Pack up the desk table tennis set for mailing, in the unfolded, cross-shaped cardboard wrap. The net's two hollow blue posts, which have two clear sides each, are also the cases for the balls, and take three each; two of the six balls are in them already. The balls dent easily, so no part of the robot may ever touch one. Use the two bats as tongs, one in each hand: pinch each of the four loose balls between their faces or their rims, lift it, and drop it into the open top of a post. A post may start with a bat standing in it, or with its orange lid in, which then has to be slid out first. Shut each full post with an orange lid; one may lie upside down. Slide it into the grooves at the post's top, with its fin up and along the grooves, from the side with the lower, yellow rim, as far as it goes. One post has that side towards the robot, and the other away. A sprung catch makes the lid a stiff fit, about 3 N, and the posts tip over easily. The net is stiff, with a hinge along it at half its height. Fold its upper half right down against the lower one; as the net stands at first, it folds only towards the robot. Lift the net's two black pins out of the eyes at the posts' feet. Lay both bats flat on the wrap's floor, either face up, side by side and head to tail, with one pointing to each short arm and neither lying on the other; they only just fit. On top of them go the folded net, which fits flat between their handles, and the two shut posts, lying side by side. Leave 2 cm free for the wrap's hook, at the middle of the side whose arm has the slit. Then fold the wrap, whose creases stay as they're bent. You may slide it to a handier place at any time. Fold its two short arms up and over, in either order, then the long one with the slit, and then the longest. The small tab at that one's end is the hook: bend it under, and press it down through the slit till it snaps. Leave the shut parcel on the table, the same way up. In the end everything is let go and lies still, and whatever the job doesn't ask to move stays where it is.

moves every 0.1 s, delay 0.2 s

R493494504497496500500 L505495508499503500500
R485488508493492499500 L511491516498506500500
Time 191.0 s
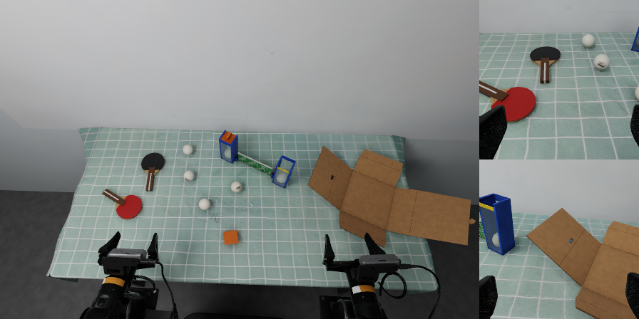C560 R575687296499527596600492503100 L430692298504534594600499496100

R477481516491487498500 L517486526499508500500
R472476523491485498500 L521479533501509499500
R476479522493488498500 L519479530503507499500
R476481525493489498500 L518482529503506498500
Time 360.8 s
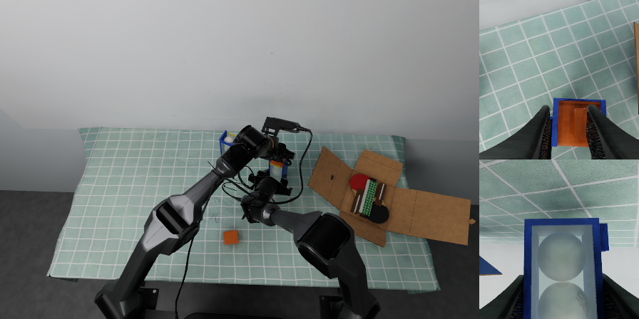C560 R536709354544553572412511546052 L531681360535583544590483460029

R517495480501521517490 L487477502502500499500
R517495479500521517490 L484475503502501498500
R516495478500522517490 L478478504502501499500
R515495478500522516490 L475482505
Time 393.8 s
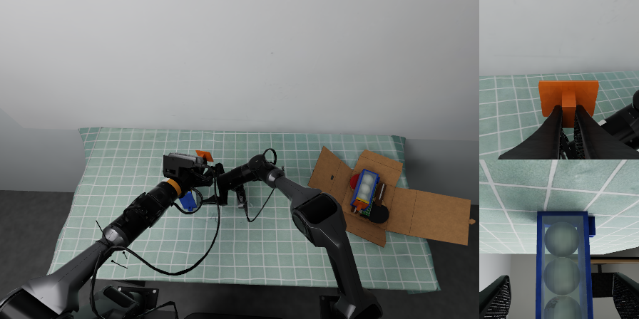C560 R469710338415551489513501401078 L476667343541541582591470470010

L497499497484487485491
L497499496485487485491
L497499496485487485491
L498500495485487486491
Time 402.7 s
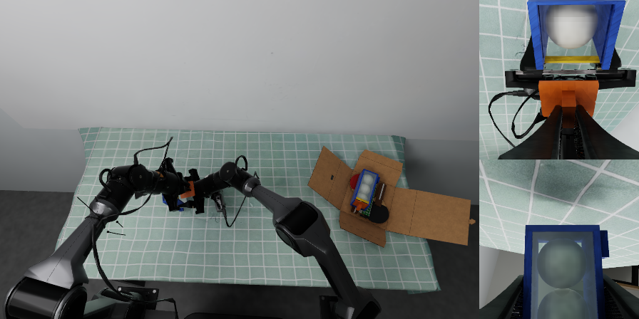C560 R451710332418557492522518404052 L463683330537590524479482596010

L498502501
hold
hold
hold
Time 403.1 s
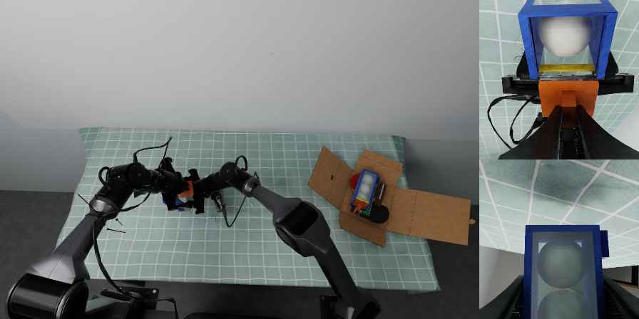C560 R451710331418557492522518404052 L462684330537590524480483596010

hold
L496501499
L494501497
L493501496
L496501496
L498499497
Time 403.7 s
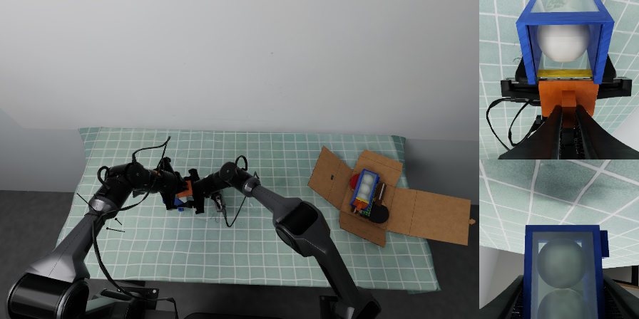C560 R451710331418557492522518404052 L461684331537590524479483596010

L498499497
L499499497
L499499497
L498499497
L499499497
L499499498
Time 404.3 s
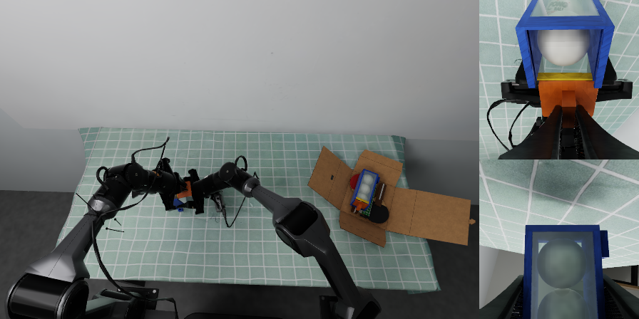C560 R450710331418557492522518404052 L461685330537590523479484596010

hold
hold
hold
hold
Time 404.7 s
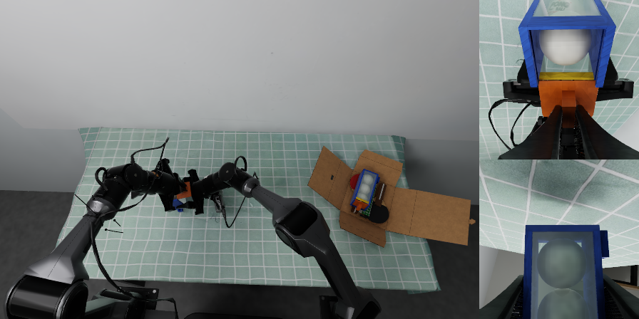C560 R450710331418557492522518404052 L461684330537590523479484596010

L499500500
L498499499
L498499499
hold
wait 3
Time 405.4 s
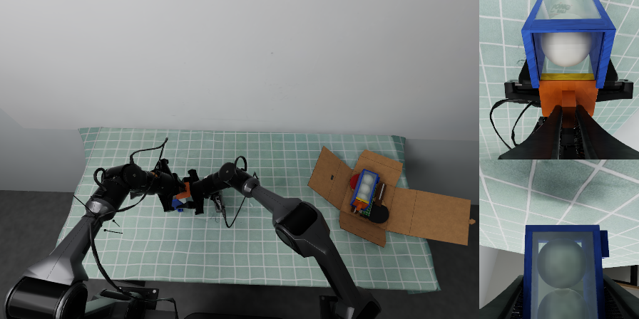C560 R450710331418557492522518404052 L460684329537590523479484596010

L494501499
L488501497
L483502497
L482502497500500500491
L489501498
L489501498
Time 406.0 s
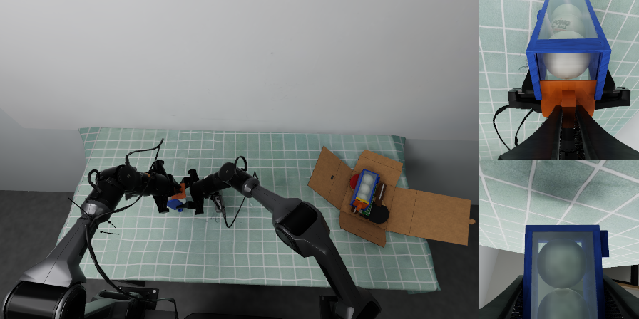C560 R450710331418557492522518404052 L456684328537590523480483597010

L487502498
R502501502 L485502498
R503501503 L487502499
R504501504 L486503500500497502491
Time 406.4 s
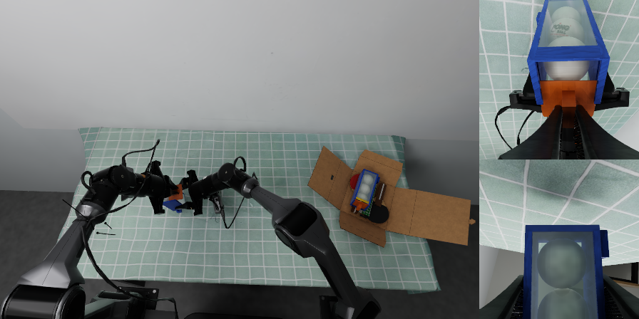C560 R449709330418557492522517404052 L454684327539589523481484597009

R505502505 L485503500500497502491
R505502505 L483503500500497502491
R505501506 L481504501500497502491
R505501506 L485503502
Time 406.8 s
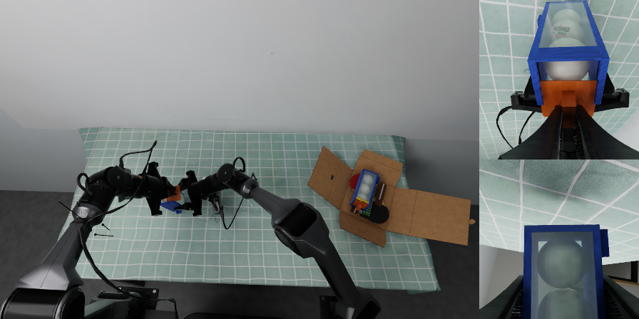C560 R449709329418556491522517404052 L453684327539589522481484597009

R505502505 L489502502
R503502503 L493502501
R503502502 L494502501
R503501502 L494502502
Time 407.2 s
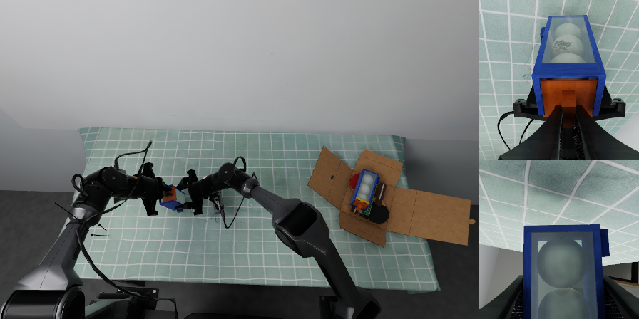C560 R449709330418556492522517404052 L450684327539589523480484597009

R503502502 L494501502
R502501502 L494501502
R502501502 L494501501
R502501502 L495501502
R502501501 L495501501
R502501501 L496501501
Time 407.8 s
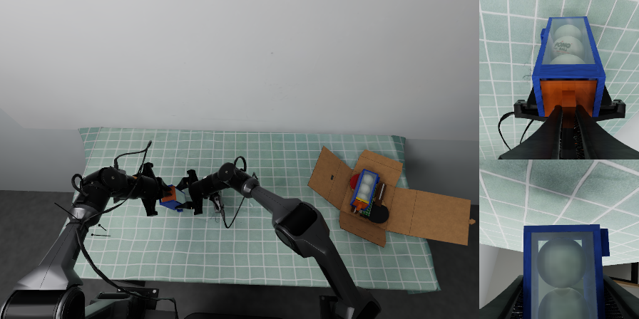C560 R450709330418556492522518404052 L450684327538589523480484597009

L497501501
L497501501
L498501501
L498501501
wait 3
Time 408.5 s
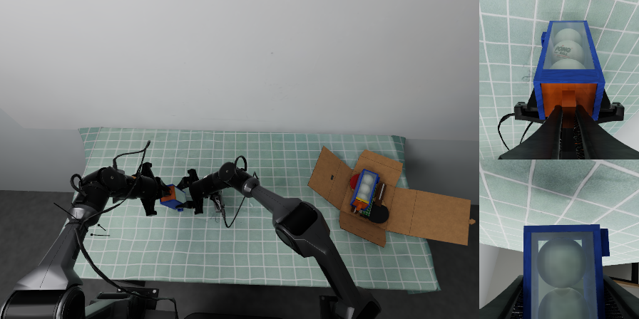C560 R450709331418556492522518404052 L449685327538589523479484596009

hold
L497501500
L495501499
L495501499
L495501499
L496501499
L496501499
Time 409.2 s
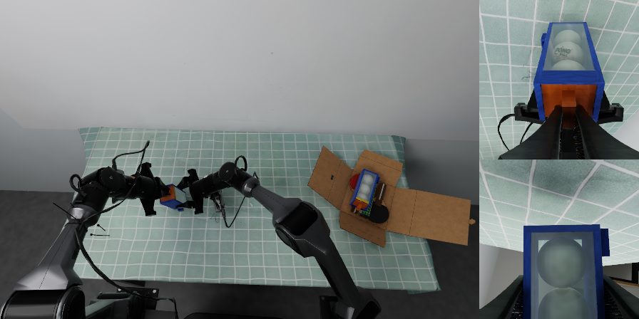C560 R450709331418556492521518404052 L448685327538589524479484596009

L496501499
L496501499
L496501500
L497501500
L497501500500500501521
L497501500500500501521
L497501500500501501516
R495497495 L506499499
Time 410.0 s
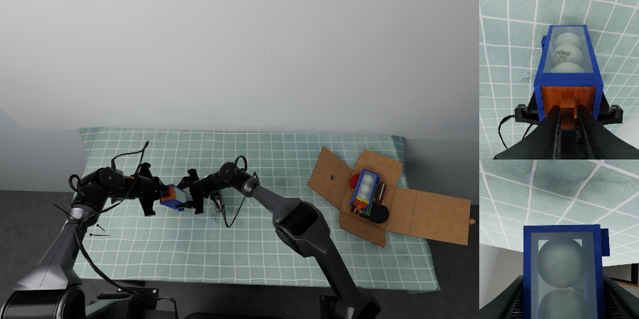C560 R451710332418557492522519404052 L446685327536590524479483596020

R492496492497501501490 L509498500500501497500
R492496492 L509498500
R493497494 L507498500
R510495503502499499490 L503488497
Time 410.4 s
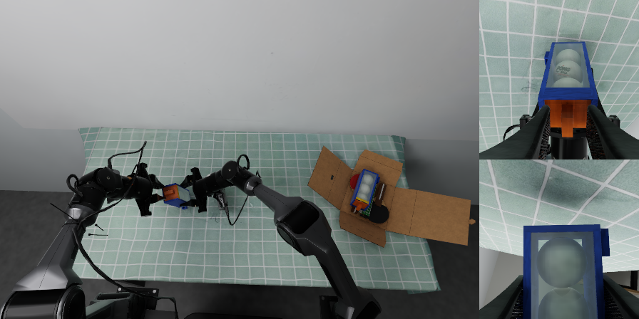C560 R452710333419558493522520405052 L445685327535591524479483596029

R526493511507497497490 L498477493
R527494511507497496490 L497476494
R535495514509496495490 L495479495501503502500
R539497514510495493490 L491485497503505505500
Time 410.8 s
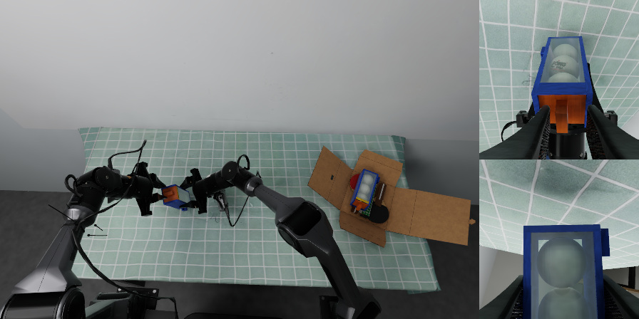C560 R454708332419559493524521405052 L446682326537590524480483596029

R545497513511494492490 L488487498504506507500
R534499510508495494490 L490489499504505506500
R535499510508495494490 L490494501504507507500
R539499509508495493490 L489498502505509508500
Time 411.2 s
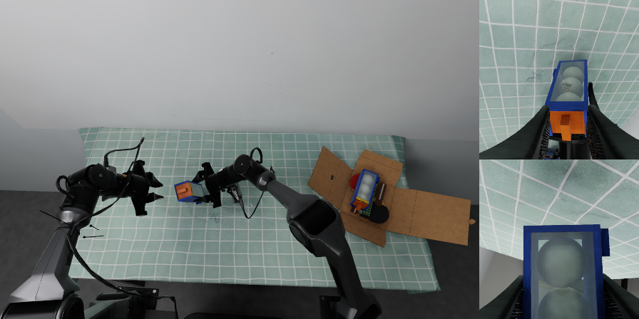C560 R465706336423564495529528408052 L445678325536590523484481597029

R545498509510494492490 L488499503506511510500
R536499509508495494490 L490499503505509508500
R536499509508495494490 L489499504505509509500
R539500508508495493490 L488500505506510510500
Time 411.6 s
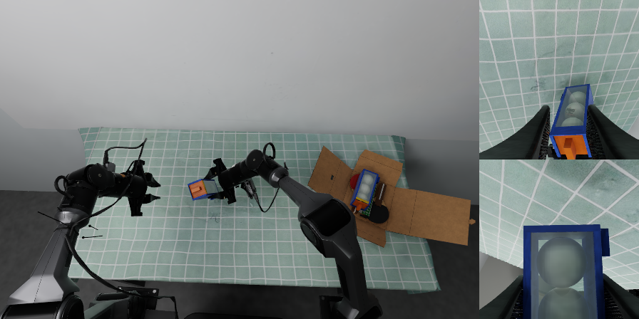C560 R477704338428569497535533412052 L443678325532592523495477597029

R545499508509495492490 L487500506507511511500
R536500508508496494490 L490499506506508509500
R537500508508496494490 L490500506506509509500
R539499507508495493490 L489501506506510509500
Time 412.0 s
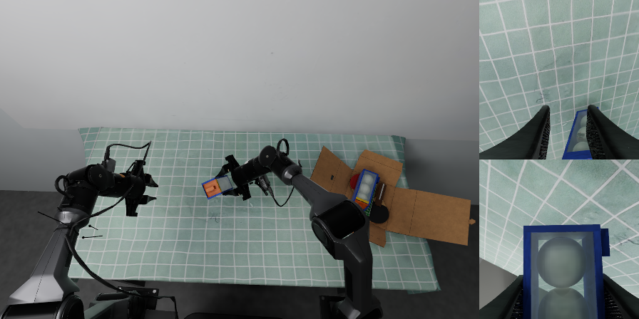C560 R488702341432573500540538417052 L441679325527593525507472596029

R546498508509495492490 L488502506507512511500
R536499507507496494490 L490501504505509509500
R537499507508496494490 L490502504505509509500
R540499506508496493490 L489503503505510509500
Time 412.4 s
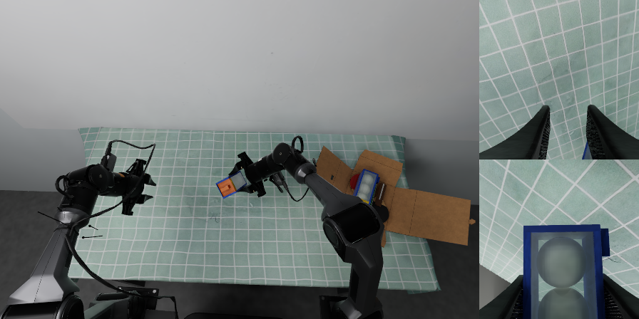C560 R499700343436577504546542422052 L438679327523593528520467592029

R546498507509496492490 L489503504505512511500
R537499506507497493490 L490502503504509509500
R537499505508496493490 L490502504504509509500
R540499504508496493490 L490502504505510509500
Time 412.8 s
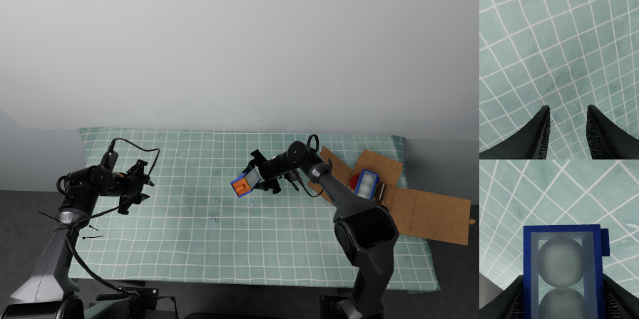C560 R511698345440580509550546427052 L436680327519594530532465588029

R546498505509496492490 L489503504506511511500
R537499505507497493490 L491502503504509509500
R537499505507496493490 L490501504504509509500
R540498503508496492490 L490500504505510510500
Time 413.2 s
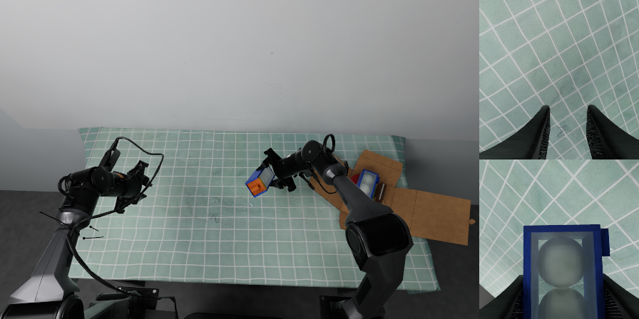C560 R522696346445582514555549432052 L434681328515594532544465583029

R547497503509496491490 L490501505506512511500
R537499503507497492490 L491501504505509509500
R538499503506497492490 L491500504505510509500
R540499502507497491490 L491499504505510510500
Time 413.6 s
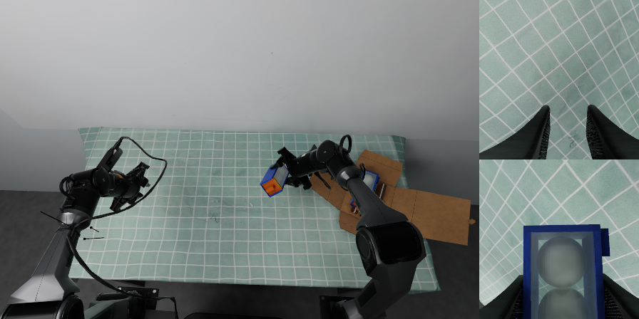C560 R534694347450584520560550438052 L432682329511593535555465576029

R548497502508497490490 L490499505506512511500
R537498501506497492490 L491499504505509509500
R538499500506497491490 L491498504505510510500
R540499499506497490490 L491498504505510510500
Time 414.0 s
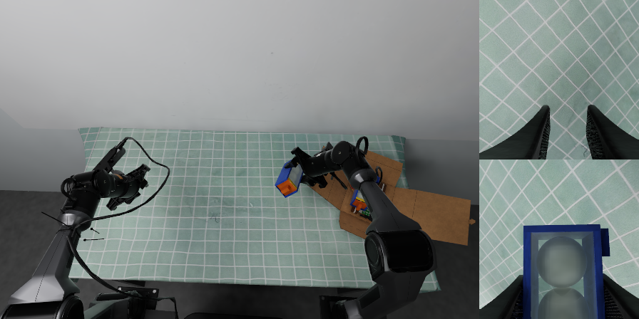C560 R545692347455586525565550443052 L430683330507592538566467568029

R548499499507497488490 L489498505505512512500
R538500500505497491490 L491498504504509509500
R538500500505498490490 L491498505504509510500
R541501499505498489490 L491499505505510510500
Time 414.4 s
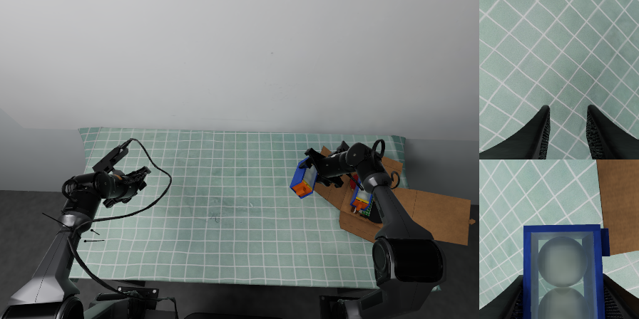C560 R557691346462588529570548447052 L428683331504591541575471559029

R548500498506498488490 L490499505506512512500
R539501500505498490490 L492498504505509509500
R540502501505498489490 L491497505504509510500
R543503501505499488490 L490497505505510510500
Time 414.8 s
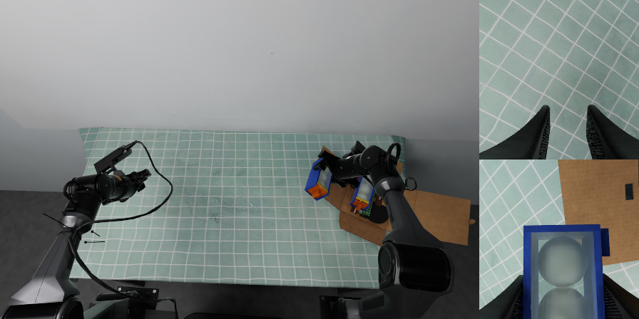C560 R568690345469589533575544451052 L426684332501590544583475549029

R550503500506499486490 L489498506505512512500
R540503500505499489490 L491498505504509510500
R540504501504499488490 L491497505504509510500
R543506501504499487490 L491497505505509511500
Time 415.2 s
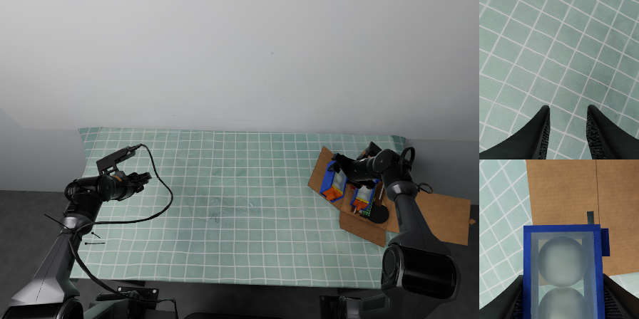C560 R580690345477590536579539453052 L425684333498588547590481539029

R550507501505500486490 L490497506505511512500
R540506500504500488490 L492497505505509509500
R540508501503500488490 L492496505505509510500
R542510501503499487490 L491496505505510510500
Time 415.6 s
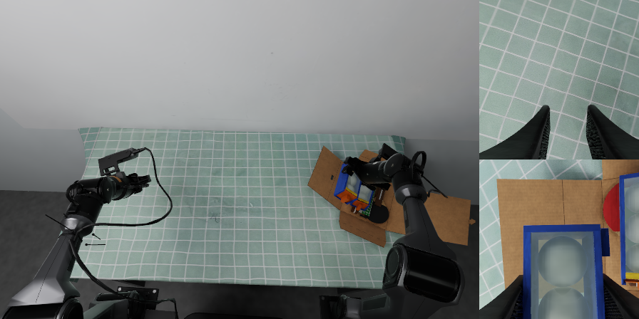C560 R591691344487591540583532455052 L423685334495586550595489529029

R550512501503499485490 L490496506505511512500
R540512501502499488490 L491496505504508510500
R540516501501500488490 L492496504504507509500
R542519501501500488490 L492496504504506508500
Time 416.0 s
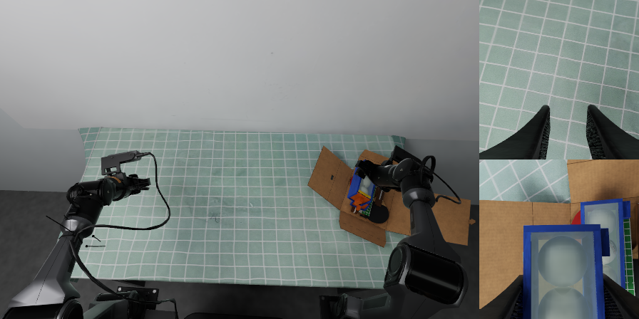C560 R603692344497590543586525456052 L422685335494584554598496517029

R548522500501500486490 L492496504504507508500
R539518500500499489490 L493495504503505507500
R537519500500499489490 L494495503503503504500
R535520499500499489490 L495495502502500502500
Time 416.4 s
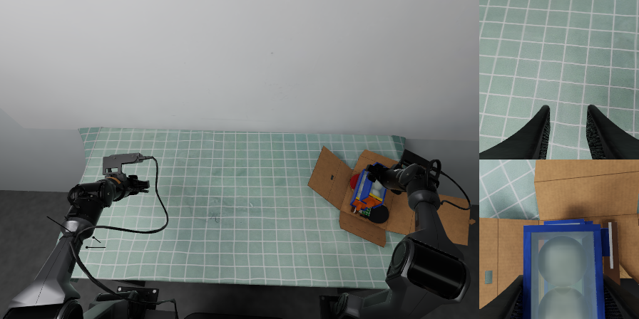C560 R614696343506589545588516455052 L420685336492582557599503510029

R536521499500499488490 L496496502502500502500
R533520498500499489490 L497496502
R527516499500499491490 L497496502
R520516499500499493490 L497496501
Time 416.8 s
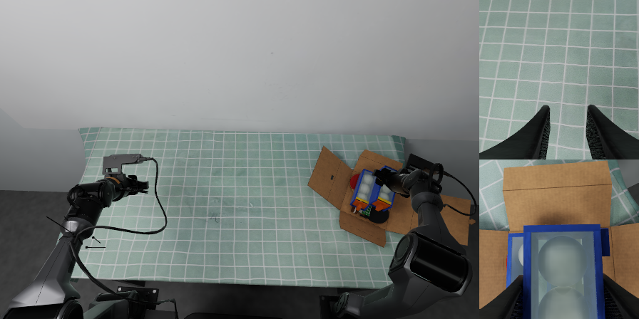C560 R623701343514588545589509455052 L420685336491582557600505508029

R514517500499499495490 L498497501
R511517499499498496490 L498499500
R510517499499499497490 L499499500
R510515499499499497490
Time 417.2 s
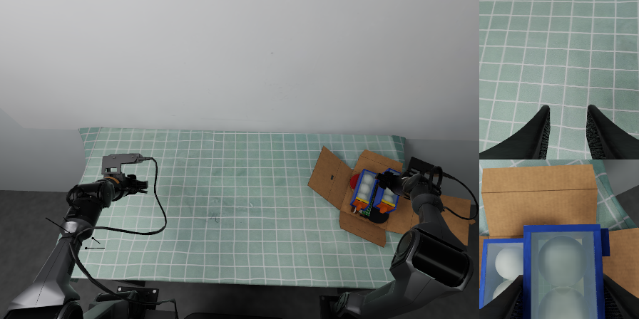C560 R627704342518587546590505456052 L419684336491581558600505508029

R509515500
R509515500
R508512500
R508509500
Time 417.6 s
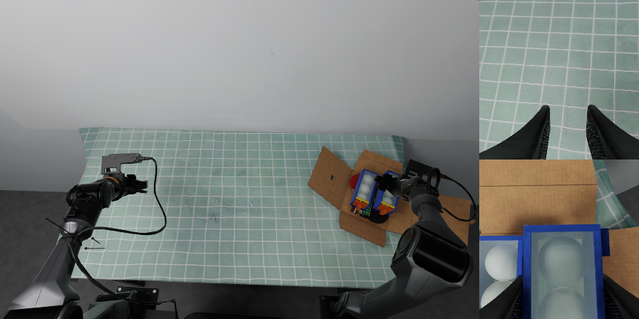C560 R628707342519587545590503457052 L419684336491581559599505509029

R507507500
R507507500
R507507500
R507506500
R505505499
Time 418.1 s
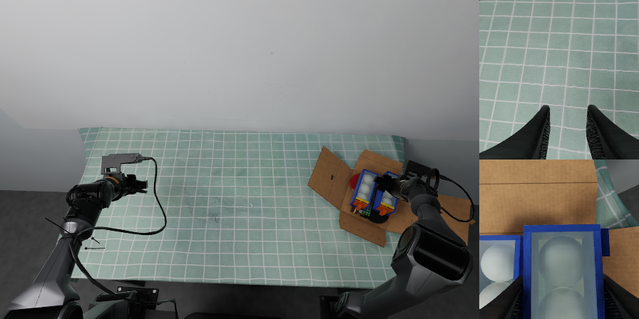C560 R628709342519587545590503457052 L419684336491581559599505509029

R503503499
R502502499
R501501500
hold
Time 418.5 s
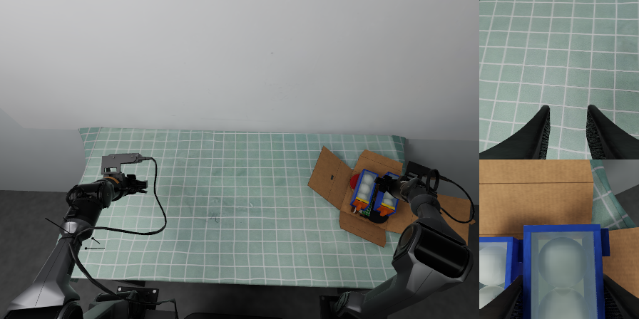C560 R629710342520587545590502456052 L419684336491581559599505509029

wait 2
R500506500498500500490
R500511499497500501490
R500513500496501501490
R499511501497501502490
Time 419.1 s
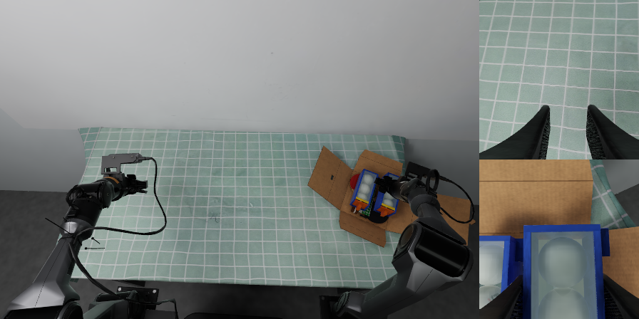C560 R630711342520587544590501457052 L419684336491581559599505509029

R499508502497501501490
R499507503
R498507503
R498507502499500501490
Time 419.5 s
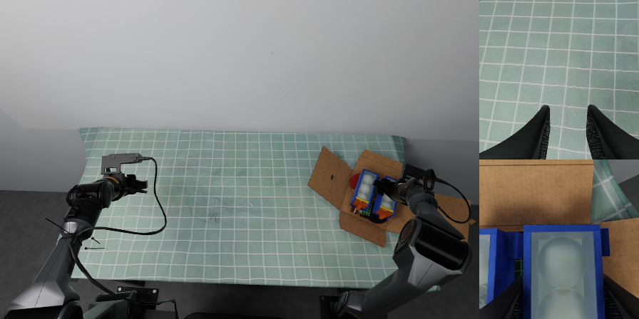C560 R630716341519589541590501456052 L419684336491581559599505509029

R498504503
R498501503
R498499503
R498499503
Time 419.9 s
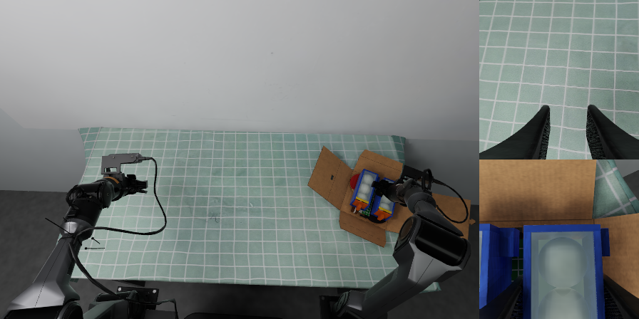C560 R630718341519590539590501455052 L419684336491581559599505509029

R498499503
R499499503
R499499502
R500499502
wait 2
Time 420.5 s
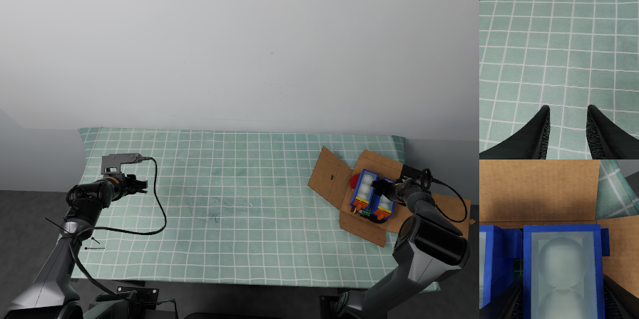C560 R629718341518590539590501456052 L419684336491581558599505509029

hold
hold
hold
R500500500500500500514
R500500500500500500507
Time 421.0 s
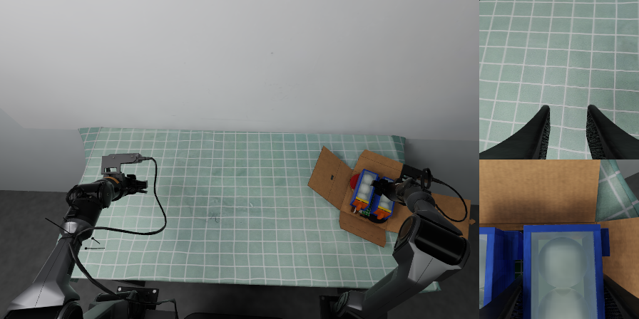C560 R630718342519590539590501456052 L419684336491581558599505509029

R500500500500500500506
hold
R499501498
R499501498
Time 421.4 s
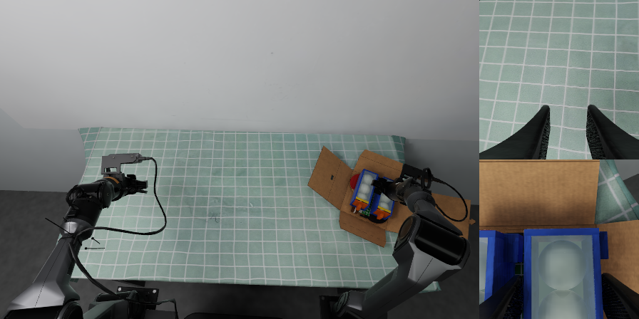C560 R630718342519590540590501456059 L419684336491581558599505509029

R499501498
R498489496
R497476493
R495464493
R495457494498500499500
R497467511497502495500
R496479526495505492500
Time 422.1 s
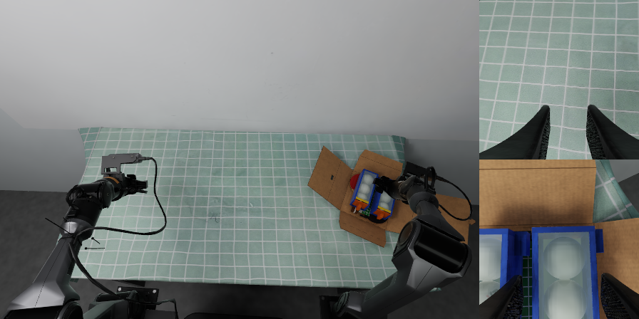C560 R629711341518590540589502455059 L419684336491581558599505509029

R496490532494506491500
R496499534494508489500
R495505534493510487500
R497505528495509488500
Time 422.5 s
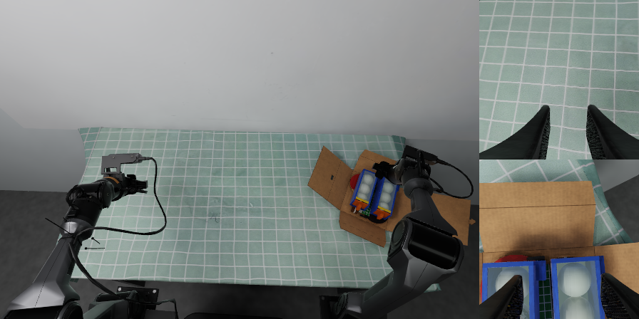C560 R627703350527589537587493452059 L419684336491581558599505509029

R496504528496510485500
R494502529497511483500
R494505530499513480500
R493507528500513479500
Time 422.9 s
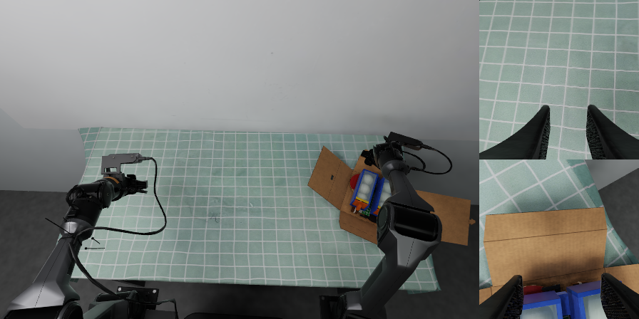C560 R625704362543585530581479445059 L419684336491581558599505509029

R497505516500510485500
R499507511500508486500
R501509507499507487500
R501510507500507487500
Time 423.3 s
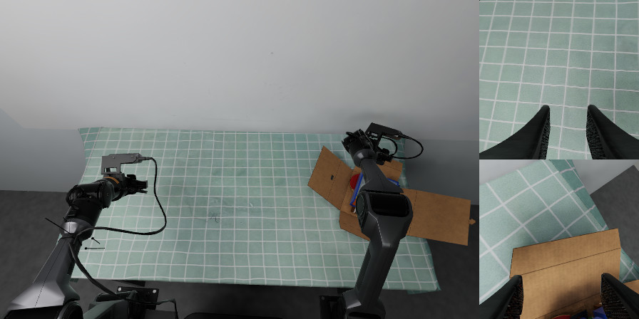C560 R621707372560576525570466437059 L419684336491581558599505509029

R500510506500506489500
R500505504500504492500
R501503502500503493500
R503502501499503493500
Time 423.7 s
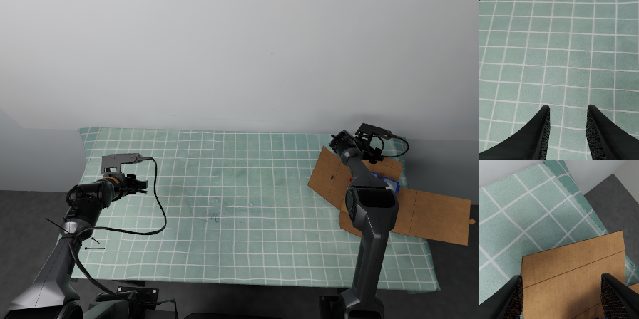C560 R620711375569569522563459434059 L419684336491581558599505509029

R502504501499503493500
R501504501499503493500
R501504501500503493500
R502502500500503494500
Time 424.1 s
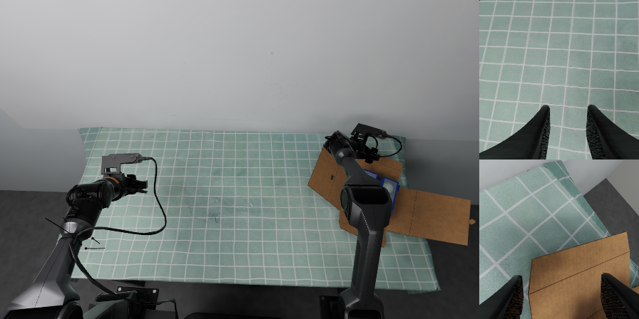C560 R620713377573565522559456432059 L419684336491581558599505509029

R503500499500502495500
R503498498499502496500
R504497497499502497500
R504497496499502497500
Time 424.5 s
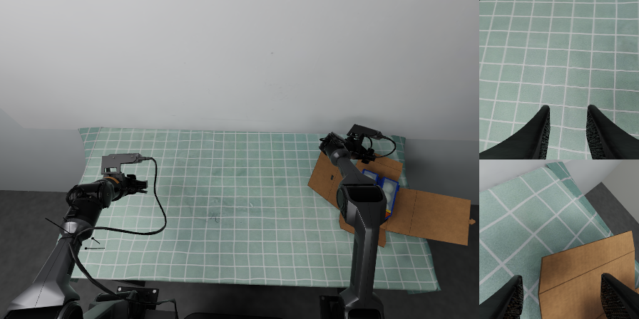C560 R619715378575563521557455432059 L419684336491581558599505509029

R504497496499501497500
R503498497
R502499498
R501501498
